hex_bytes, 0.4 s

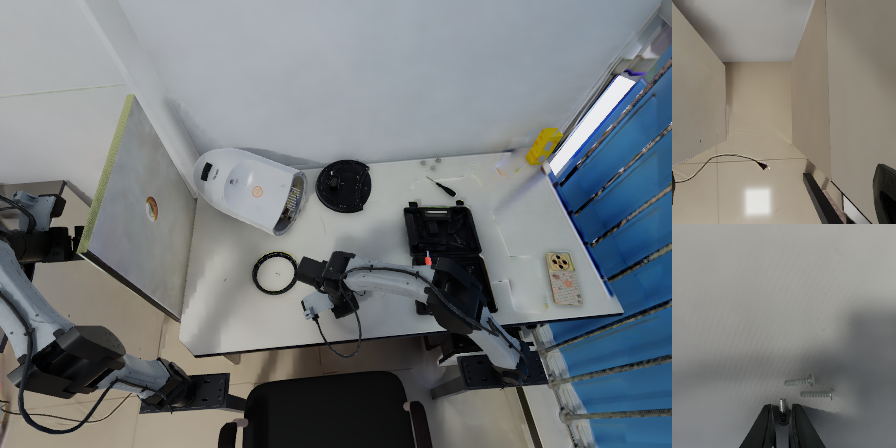R 0 942 293, 2 100 0, -38 1 93, 10. L -575 656 339, -2 88 47, 100 -1 7, 98. Camera 956, -1 86 51, 100 1 0

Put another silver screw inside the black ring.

800800800800800800FFF800800800800800800000
